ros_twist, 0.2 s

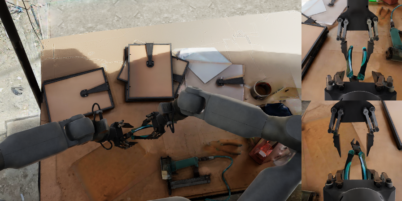R 412 -58 84, -7 56 -83, 99 11 -1, 57. L 404 -13 92, 7 -63 -77, -99 -12 0, 70. Camera 103 -37 1207, 37 -6 -93, -15 -99 0

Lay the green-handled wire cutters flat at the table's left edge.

right_twist: {linear: {x: 0.000, y: -0.004, z: 0.000}, angular: {x: 0.00, y: 0.00, z: 0.00}}
right_gripper: {position: 0.024}
left_twist: {linear: {x: 0.002, y: -0.009, z: -0.009}, angular: {x: 0.00, y: 0.00, z: 0.00}}
left_gripper: {position: 0.070}
